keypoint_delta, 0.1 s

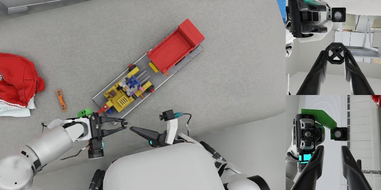R -13 910 -17, -91 -21 36, -26 96 -9, 19. L -56 868 -5, 84 52 11, -16 5 99, 19. Camera 1023, 1 100 9, 100 -1 0

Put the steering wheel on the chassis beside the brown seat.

R500500500501496500499504499 L499476500503499484497501520
